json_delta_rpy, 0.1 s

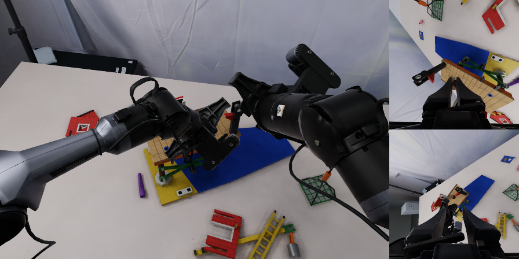R 343 -106 345, 66 30 -69, -21 -81 -54, 37. L 381 -21 198, 49 -27 -83, -57 63 -54, 8. Camera -16 -55 734, 60 10 -79, 16 -99 0

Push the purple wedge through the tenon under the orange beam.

{"right": {"position": {"x": -9.9, "y": -4.0, "z": 1.8}, "rotation": {"roll": 0.5, "pitch": -0.5, "yaw": -0.2}, "grip": 0.38}, "left": {"position": {"x": 5.4, "y": -4.3, "z": 7.1}, "rotation": {"roll": -1.5, "pitch": -0.6, "yaw": 0.1}, "grip": 0.07}}
